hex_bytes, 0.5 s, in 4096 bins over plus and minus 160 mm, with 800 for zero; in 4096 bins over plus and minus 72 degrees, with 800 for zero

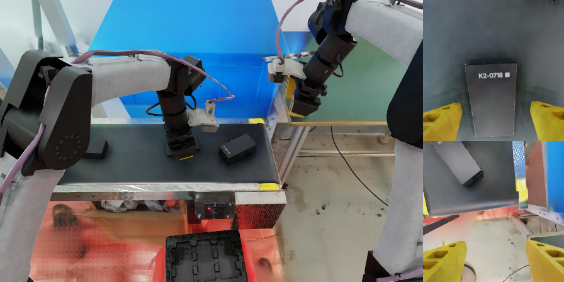R 210 445 482, -31 95 1, 7 2 100, 59. L -64 555 435, 9 100 1, 28 -2 -96, 68. Camera 577, 2 78 62, 100 -3 0

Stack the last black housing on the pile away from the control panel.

8008008008008008006347FE80181580080080046B
